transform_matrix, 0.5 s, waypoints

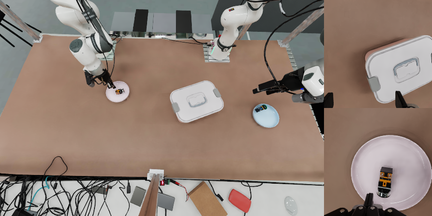R 404 -322 128, 9 17 -98, -89 -43 -15, 0. L 558 497 385, -8 -30 -95, 9 -95 29, 89. Camera 835 27 933, -33 0 -95, -2 100 0
right matrix: 0.445 -0.891 0.091 0.404 -0.889 -0.427 0.165 -0.322 -0.108 -0.155 -0.982 0.128; gripper: 0.000
left matrix: 0.992 0.091 -0.082 0.558 0.063 -0.951 -0.302 0.497 -0.106 0.295 -0.950 0.385; gripper: 0.089

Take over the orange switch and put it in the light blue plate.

right matrix: 0.327 -0.945 -0.010 0.395 -0.945 -0.327 0.005 -0.336 -0.008 0.007 -1.000 0.065; gripper: 0.054
left matrix: 0.992 0.091 -0.083 0.558 0.062 -0.951 -0.303 0.497 -0.107 0.295 -0.949 0.385
